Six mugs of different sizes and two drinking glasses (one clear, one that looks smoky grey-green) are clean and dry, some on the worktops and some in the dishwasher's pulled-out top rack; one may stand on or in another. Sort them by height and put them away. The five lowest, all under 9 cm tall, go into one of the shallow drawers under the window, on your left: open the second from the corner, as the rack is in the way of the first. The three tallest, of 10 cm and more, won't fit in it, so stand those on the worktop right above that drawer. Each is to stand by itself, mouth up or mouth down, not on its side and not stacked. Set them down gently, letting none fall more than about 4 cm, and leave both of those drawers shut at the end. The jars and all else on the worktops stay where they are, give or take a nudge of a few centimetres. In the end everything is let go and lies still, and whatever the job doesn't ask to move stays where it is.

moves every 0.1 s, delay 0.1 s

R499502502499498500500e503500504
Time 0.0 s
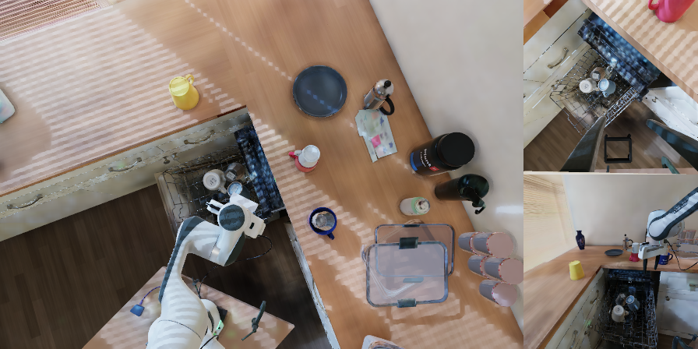C582 R479818251498600501590503457078e441699150

R495507509497492499500e510500514
R491515520493483497500e519501531
R489524529490477495500e524504548
R489533535487472493500e522510562
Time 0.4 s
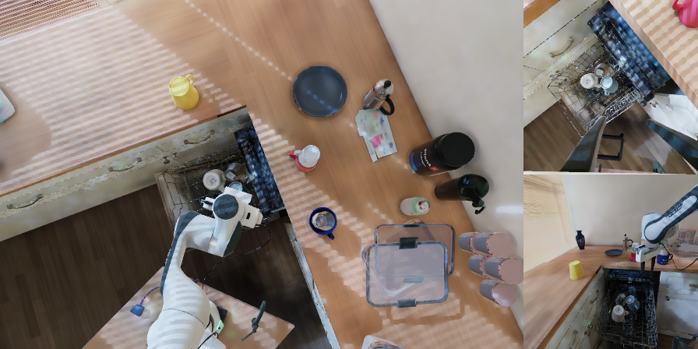C582 R475822256501600494597498474078e445700158

R489539537486468490500e513517569
R488544540485467486500e501524573
R489545540485466483500e486531572
R491543540486467482500e473535565
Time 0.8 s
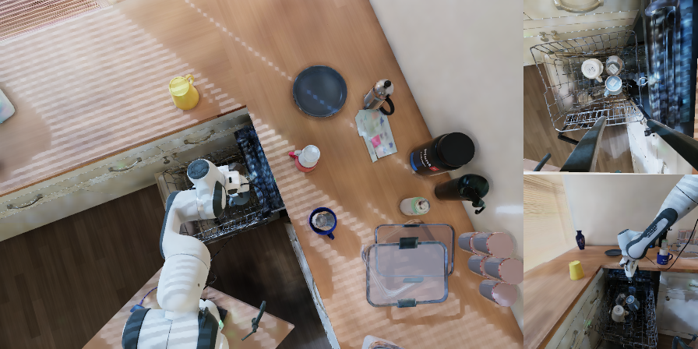C582 R469840271524595479595481524078e448708185

R492537538488470482500e469536554
R494529534490474483500e468533540
R493519527493480486500e472527527
R497509517497488492500e482516514
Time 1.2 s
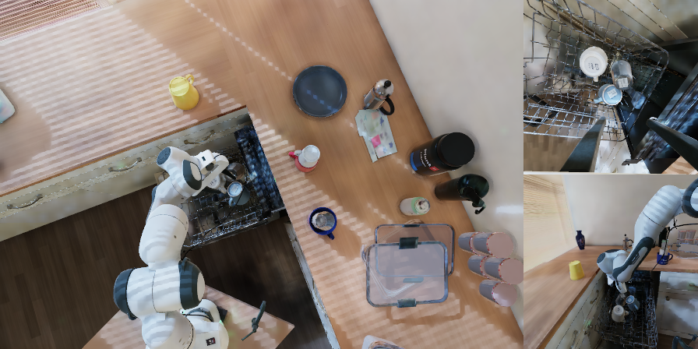C582 R464856284555581481569469565078e437721206

R501501507499496497500e494504503
R504497502
R502498501
hold
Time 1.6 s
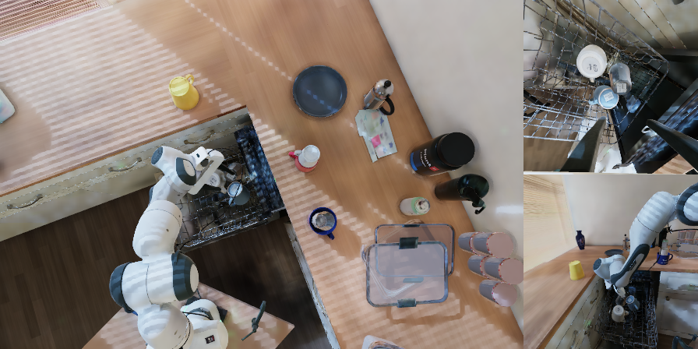C582 R464857288560578483563467570078e433725209

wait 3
R501509504
R503519507
R505527510
R505527510
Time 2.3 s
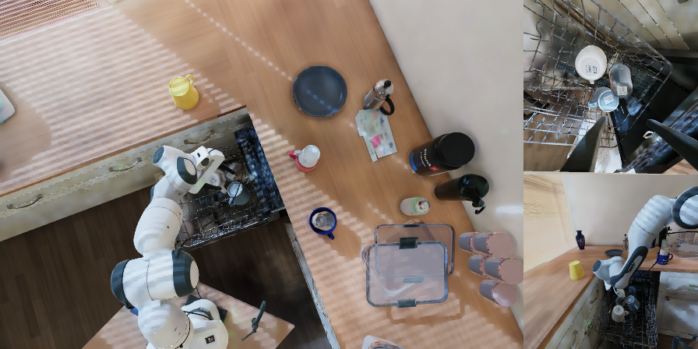C582 R464860289560578483563467570078e433727211

R504523511501500500500
R503523510
R504525510
R505525510
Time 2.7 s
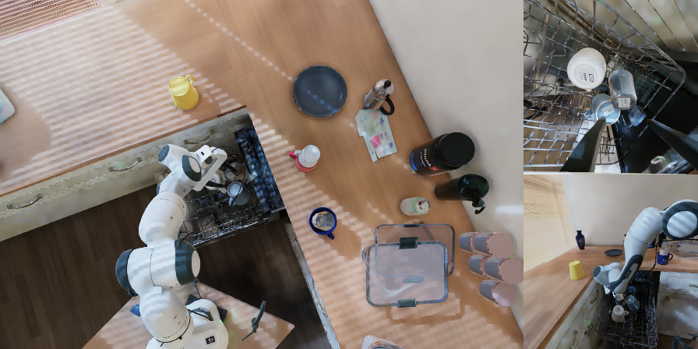C582 R466872292560578484563466570078e432736218

R505524511
R504525510
R503521508
R502516507
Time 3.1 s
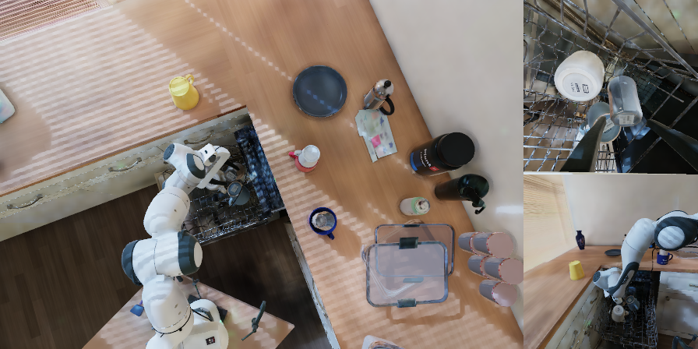C582 R468882296560578484563466570078e432744222

R501507504501500501460
R500502502501500501460
R501500501501499501460
R501500501500499500460
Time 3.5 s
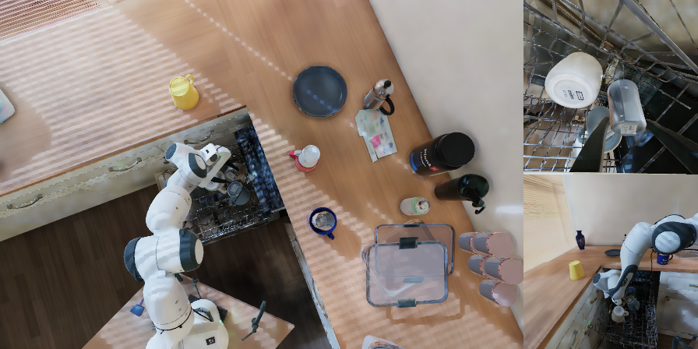C582 R468884297560578484563466570065e432747224

R500500501500499500460
R496489500
R492477498
R488466495
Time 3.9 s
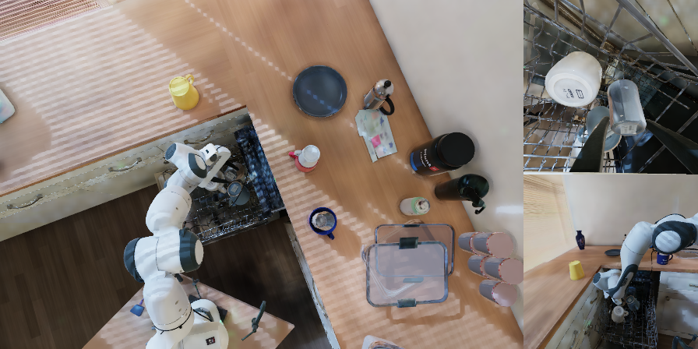C582 R468883297560579484563466570065e432745223

R487465493
R489469493
R489470494
R488467494
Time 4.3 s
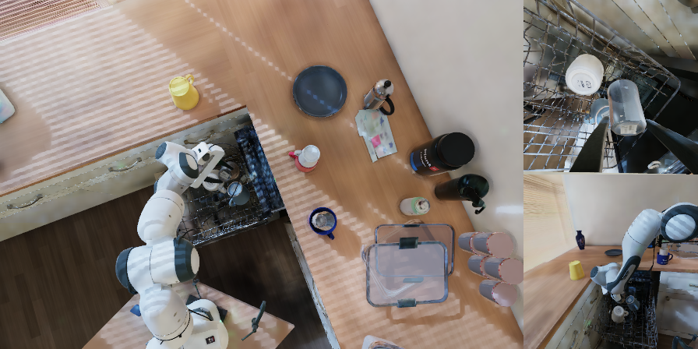C582 R463869296560579485562466570065e431736217

R487466493
R488466493
R488466494
R483460497499494501490
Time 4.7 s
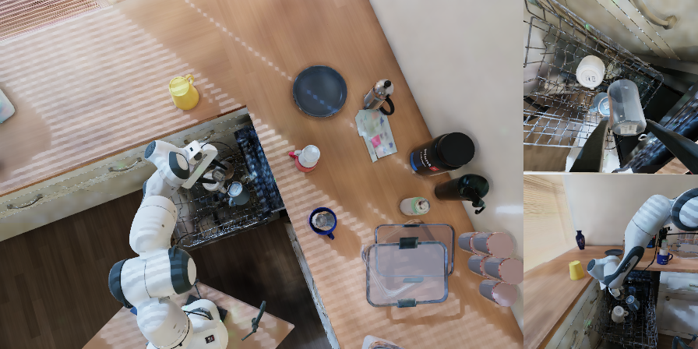C582 R458855294560579485562466570065e431727211

R478453499498489502490
R475449500498487501490
R477449501497487501490
R477452503497487501490
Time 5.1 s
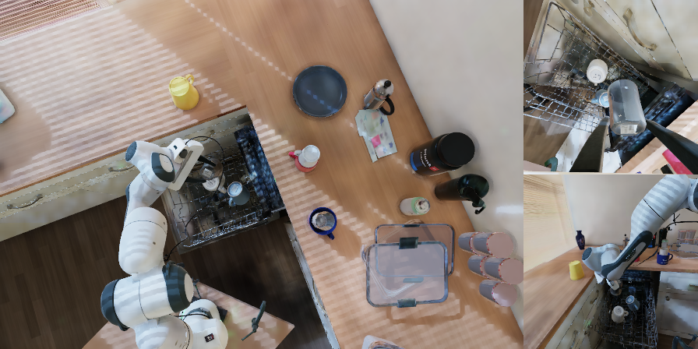C582 R448836294560580492551469580065e431718201

R478451502498487501490
R478449502498486501490
R477450502497486501490
R478453502497487501490
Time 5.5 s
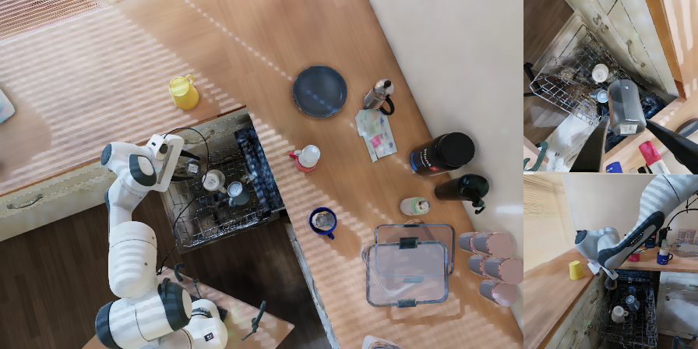C582 R438815296559581502534473590065e432711191

R479454503497488501490
R484465501498491501490
R488474500498494500490
R495490500499497500490
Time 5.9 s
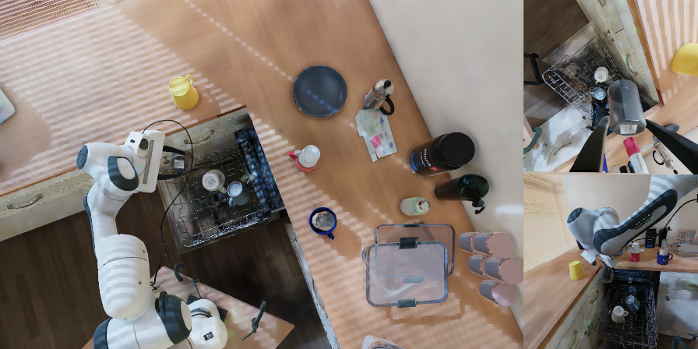C582 R430799297557582509520476595065e433707185

R498497501
hold
hold
hold
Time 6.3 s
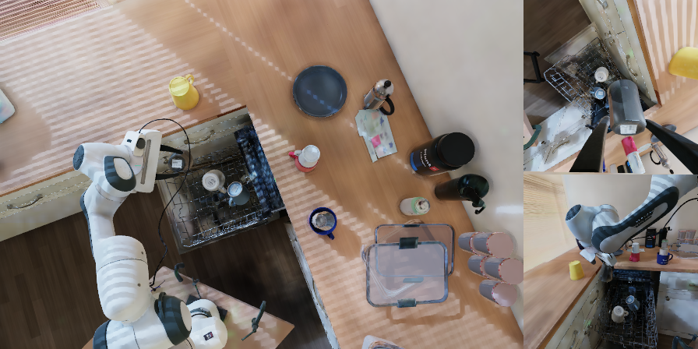C582 R429797297557582509519477595065e433707184

hold
R496500503499498500490e498501502
R483501511498493501490e494504507
R464503523497486501490e486509514
R446505532497480501490e478515520
R431507537496475500490e471520523
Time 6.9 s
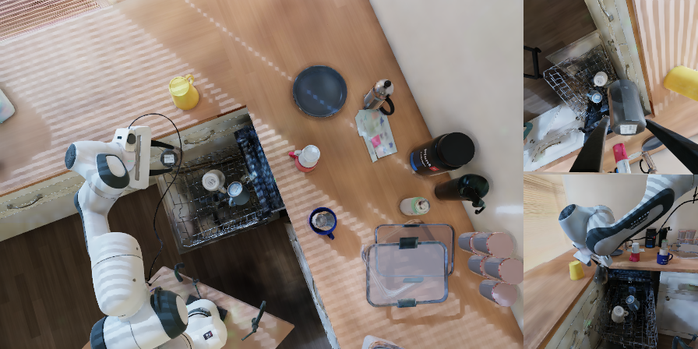C582 R422798301555583513508479597065e431709186

R419508538495471500490e465524523
R408508536496468498490e459529522
R399508531497465496490e455532518
R393508522498464495490e454535512
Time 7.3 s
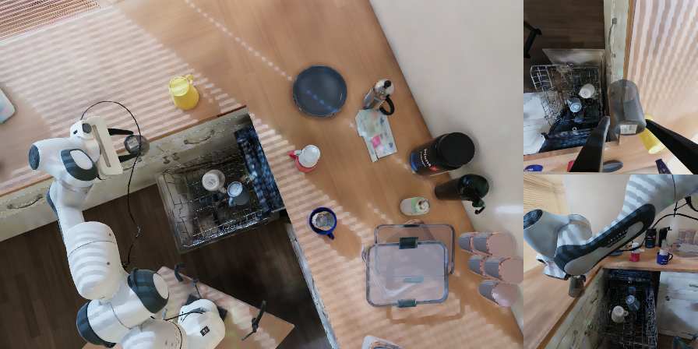C582 R382802317544583533459486590065e414720196

R391508514499464494490e453537507
R393507505500465493490e455538502
R398507495501467492490e459537498
R410505489502471493490e465533495
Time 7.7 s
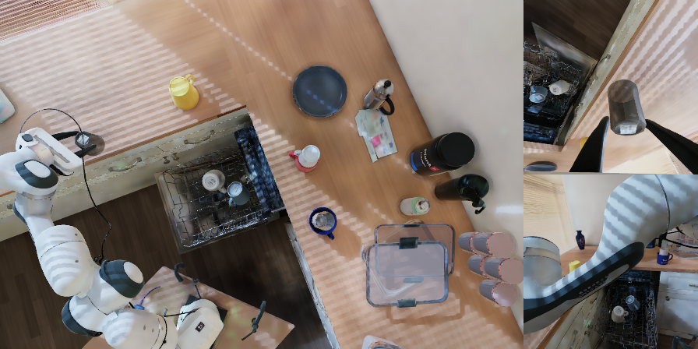C582 R341806321531581550421492561065e398733198

R426504487502476494490e473528494
R446503488502482495490e480521494
R469501494501490497490e489514497
R491500500501496499490e496505499
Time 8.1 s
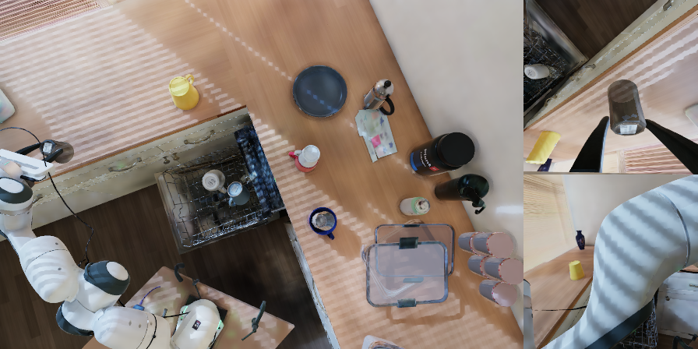C582 R308808314517577561404500527065e386744195

R502498503
R502499502
hold
hold
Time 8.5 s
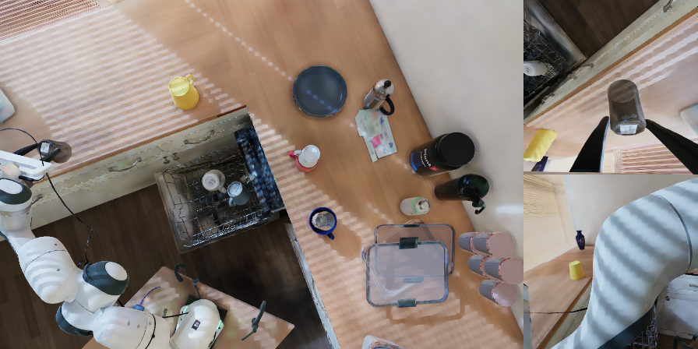C582 R305808314516577562403500524065e385745195

hold
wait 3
R501507500
R501515500500501499490
R501517500
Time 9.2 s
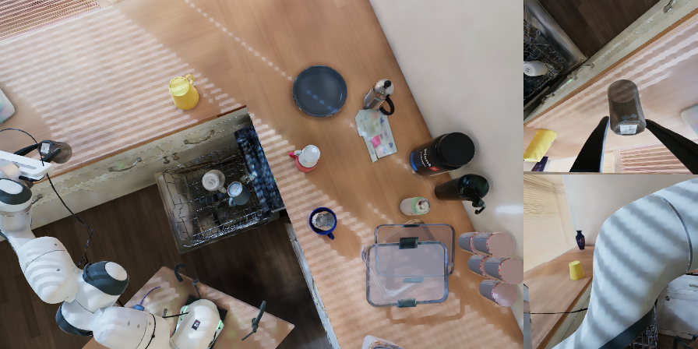C582 R306810314516577562403501524065e384745195

R499513501
R499503501501500501514
R500503500500500500514
R500502500500500500511
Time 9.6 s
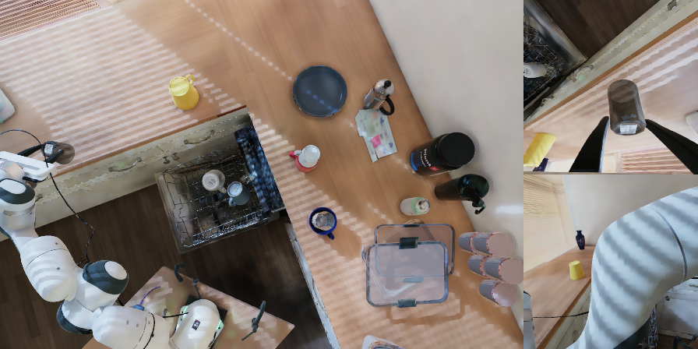C582 R306813314517577562403501525071e384747195

R500502500
R500502500
R500503500
R500502500
R500486500
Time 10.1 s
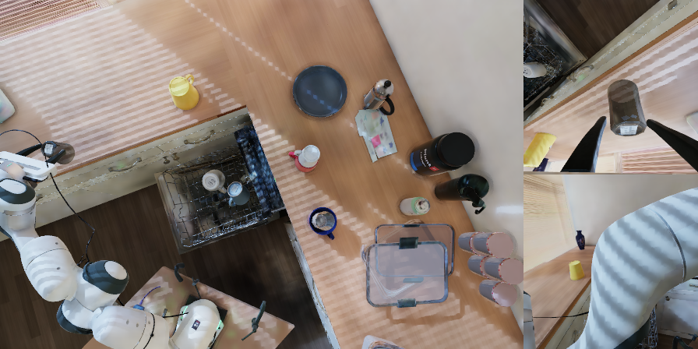C582 R306814314517577562403501525077e384747195

R500471500
R507467493501503503493
R513475487503507506493
R520490483505509507486
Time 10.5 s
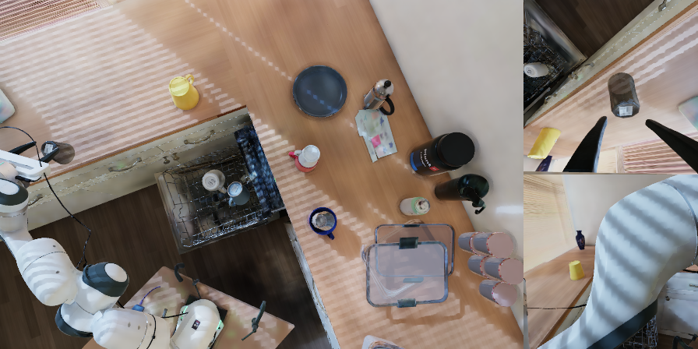C582 R307803313516576563404497528073e386742193

R522496482507510507490
R522499481507510507485
R522498481508510507489
R522496481508510507485
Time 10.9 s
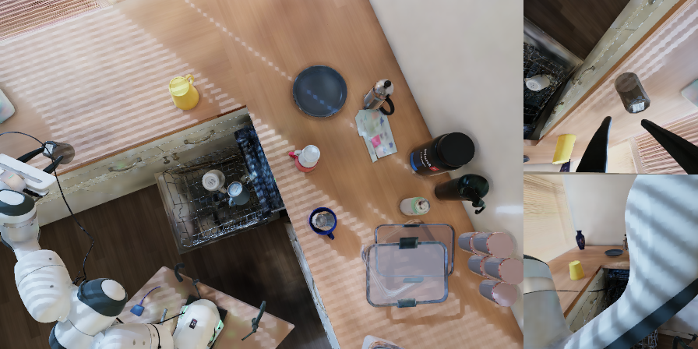C582 R315800306518572567411483542054e391729185

R521497483507509506490
R513499489505505504495
R511499492504504503489
R511499492504505503489
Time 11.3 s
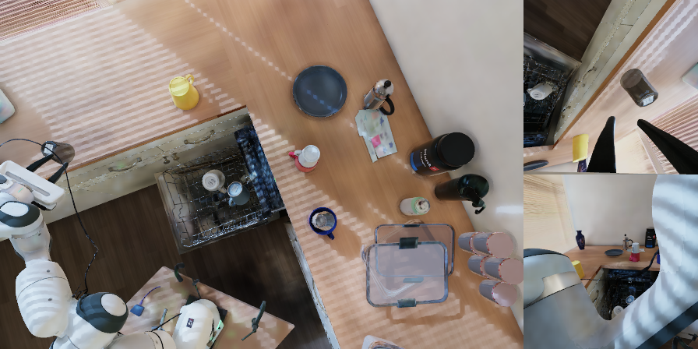C582 R321799301520568571417474549042e394722179

R512498490504505502495
R509498491504504502500
R507499495503503501500
R506500496502502501494
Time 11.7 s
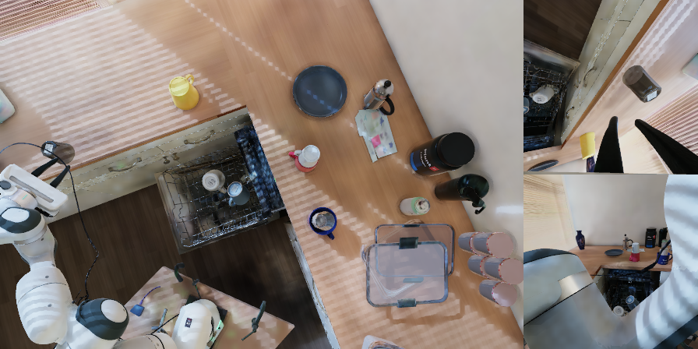C582 R325798298522565573422467553032e396719175

R506498496502502502494
R507498494503503502500
R508499494503503501500
R506500495
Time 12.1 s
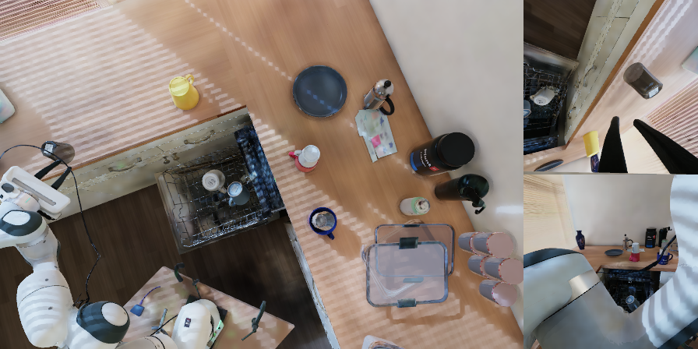C582 R327798296523563574424464555026e397718174

R503500497
R502499500
hold
hold
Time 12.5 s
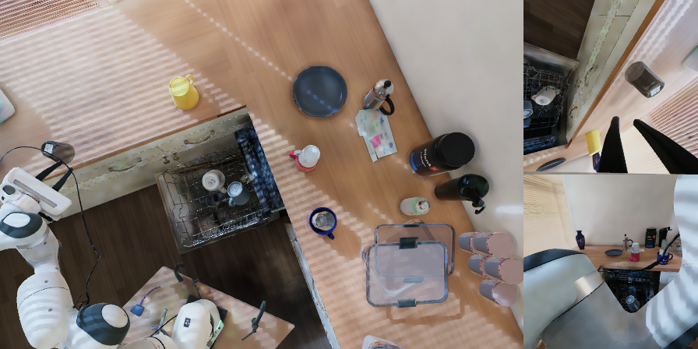C582 R329798295524562575425463555026e397717173

R500502499500501501500e499500500
R500508499501502502500e497502500
R500518499502503503500e494504500
R500528499503504505500e490508499
R501534498504505506500e487509499
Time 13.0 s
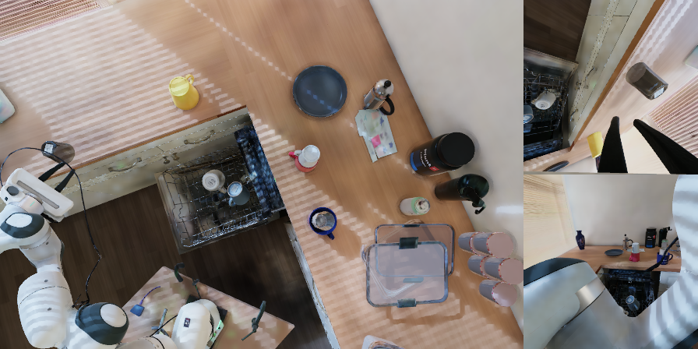C582 R329803295525562575429459557026e396718173

R502537496505505507500e486510498
R503541495505506508500e485512498
R506545495505506509500e484514498
R508546494504507510500e483515497
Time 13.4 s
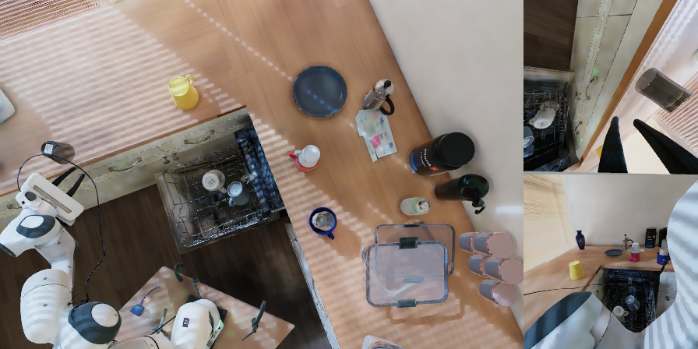C582 R330820293524560576439448560026e390723172

R510546493504507510500e483515496
R512544492504507510500e484516496
R514543492505507510500e484516496
R516541491504506509500e485515495
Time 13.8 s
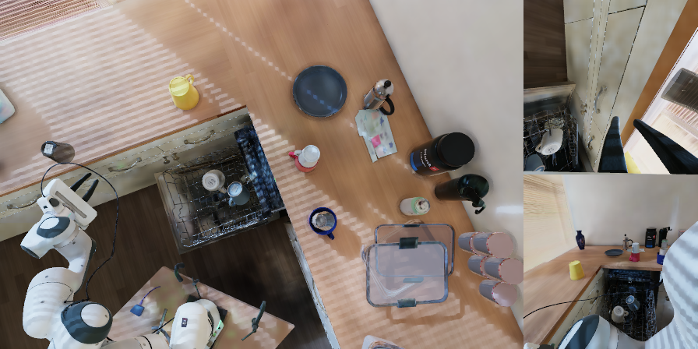C582 R335839289524559577455437563026e384729171

R516536492503506509500e487515495
R515531492502506508500e488513495
R515525494502505507500e490512496
R512521495502504506500e492510496
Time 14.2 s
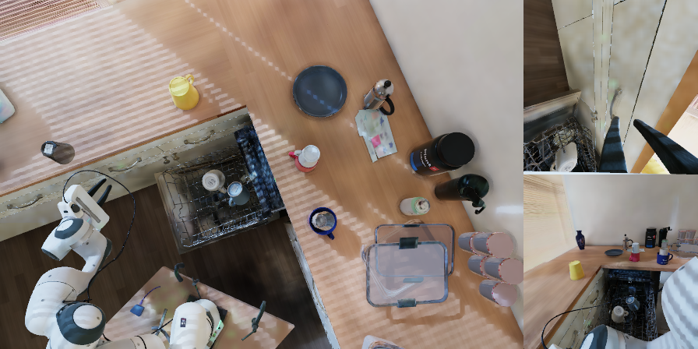C582 R342854286524559577469430564026e379735170

R509515496502503504500e494508497
R505508498501502502500e496505498
R501502499e498502499
hold
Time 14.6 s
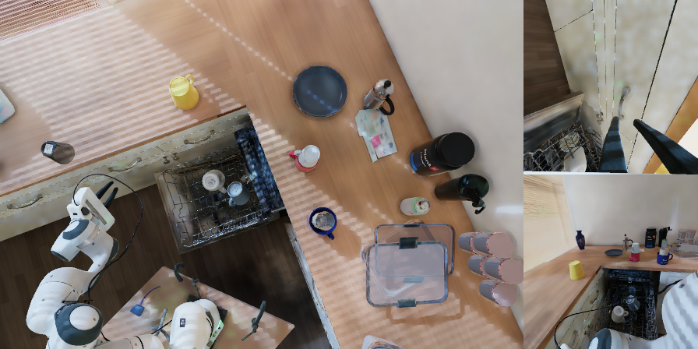C582 R345859284524559577475427564026e376738169

hold
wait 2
R503506508
R506512517
R506517523
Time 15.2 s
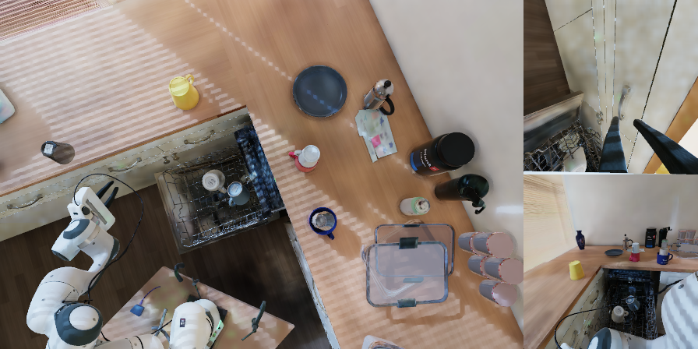C582 R346860286524559577475427564026e376739169

R505517523
R503515520
R504515520
R504516522
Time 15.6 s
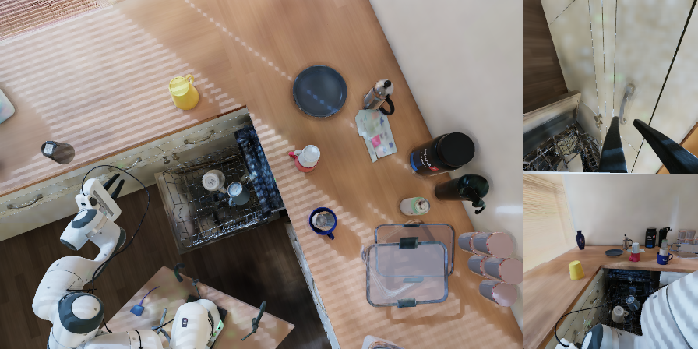C582 R349867294524559577475427564026e374746175

R505517522
R504516520
R503514518
R501509512500500500493
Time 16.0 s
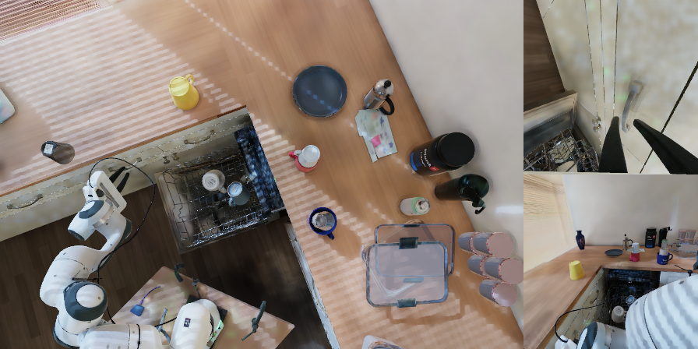C582 R352873303524559577475427564026e373753181

R500505507500500500493
R499502502500500500484
R499501501500500500487
R499500501500500500495
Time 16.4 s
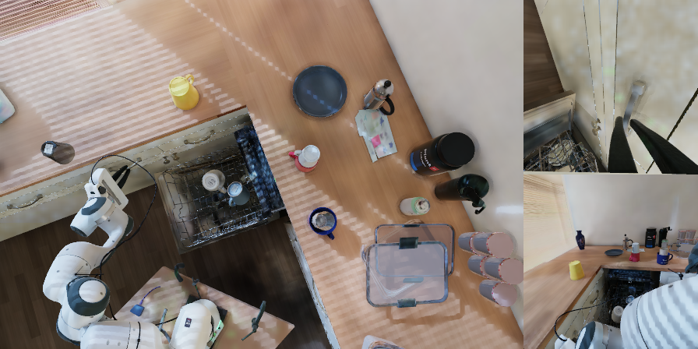C582 R352875305524559577475427564013e373755183

hold
hold
hold
R503500491500500500489
R506500481499499500490
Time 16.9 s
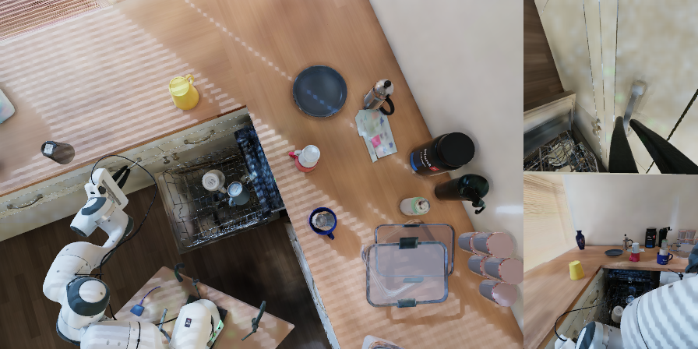C582 R352875305524560577475427564012e373755183

R510500471498499499490
R512500467
R511500469498500499490
R510500472497500499490
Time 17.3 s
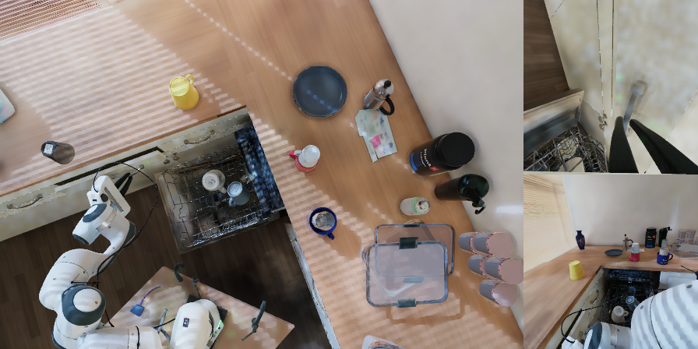C582 R355875297524561576475429565012e372752178

R510500471496500498490
R511500470496500498490
R511500470497500498490
R511500470496500499490
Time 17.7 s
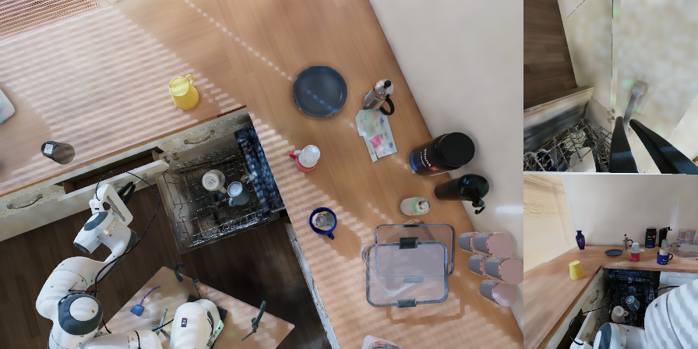C582 R360875285526563573474432568011e373746173

R511500470496500499490
R511500470495500499490
R511500470495500498490
R511500470495500498490
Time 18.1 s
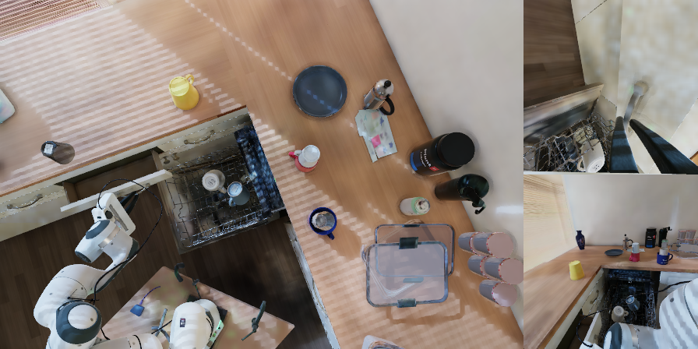C582 R364875275527567569472436572011e375740169

R511500470495500498490
R511500470495500498490
R511500470495500498490
R511500470495500498490
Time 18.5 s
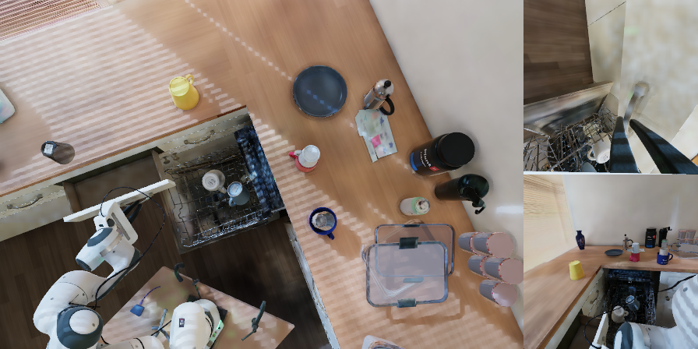C582 R368875264528570565470442576011e378734167

R511500470495500498490
R511500469495501498490
R512500469495501498490
R512500470495500499490
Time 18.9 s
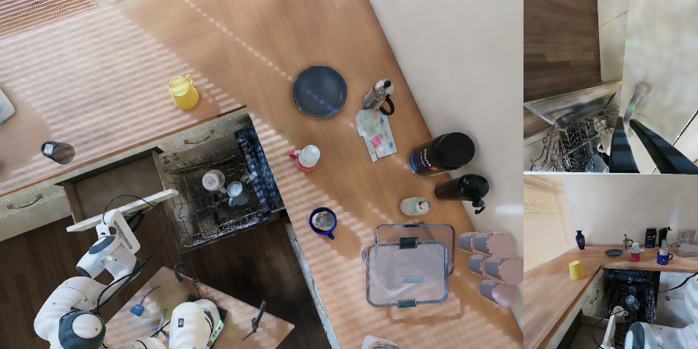C582 R372875254530573561469448579011e382729165

R511500470495500499490
R511500470495500498490
R512500470495501498490
R512500469495501498490
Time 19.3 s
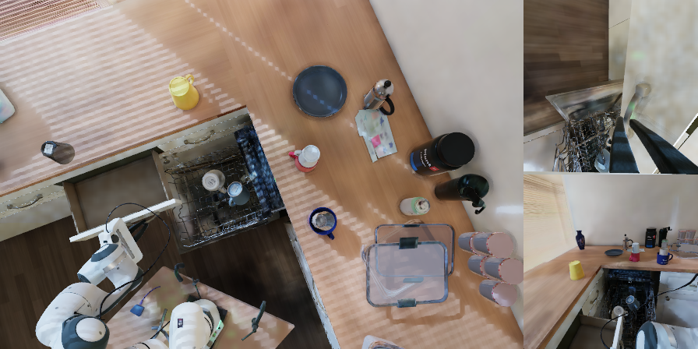C582 R376875244532576556468453582010e386724163

R512500469495500498490
R512500470495500498490
R511500472495501499490
R510500474495501499490
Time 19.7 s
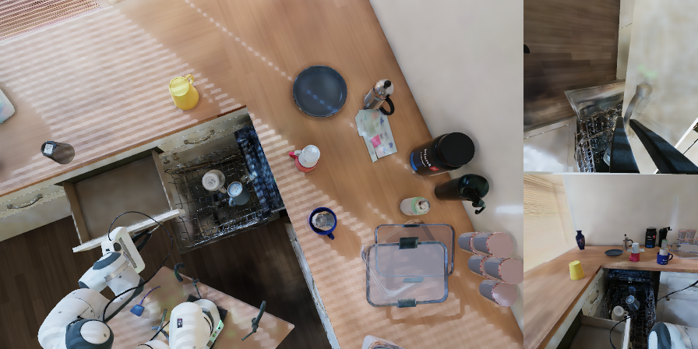C582 R380875233534579551466459585010e390720162

R507500483497501499514
R504500492499500500510
R501500498500500500507
hold
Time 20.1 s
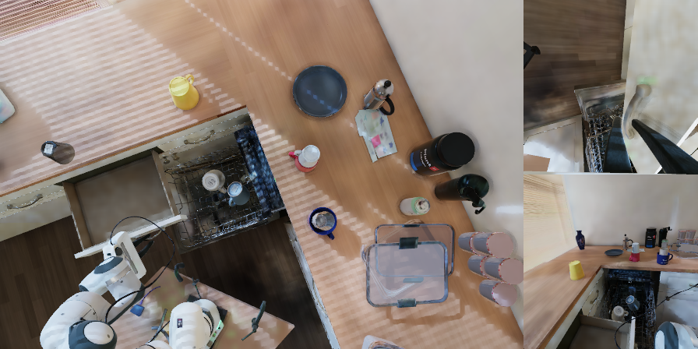C582 R381875228535580548467463586020e393718162

R501501498
R501501498
R497490491
R492479486
R491461484
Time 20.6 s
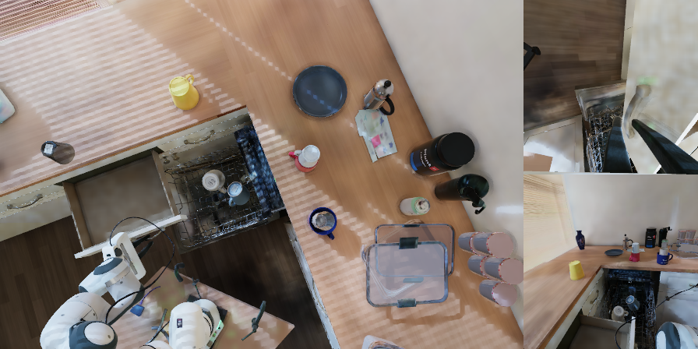C582 R380873226535580548467462586020e396716161

R496454487
R513453500500505500500
R527456510501509501500
R538463520501512502510
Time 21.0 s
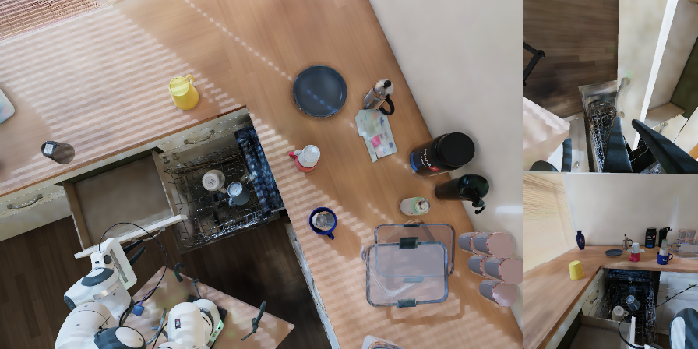C582 R381855224537580548471461588020e417705162

R540466523502512503510
R534475520502510502508
R524481514501508502500
R510491506501503501500
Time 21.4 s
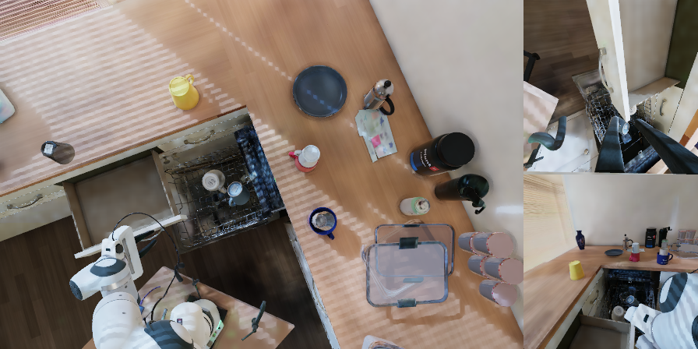C582 R396842233541581543488459590031e439701166

R503497502
hold
hold
hold
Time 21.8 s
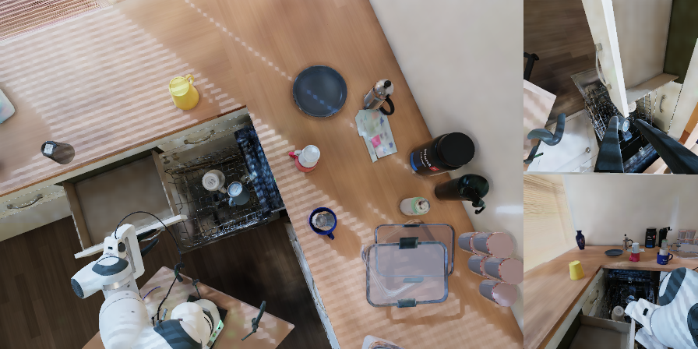C582 R398841233542581542490458590032e443701167

R501499503500502500500e497500500
R505499508501506500500e493500499
R510498515502512501500e489500499
R515498522504517502500e485500500
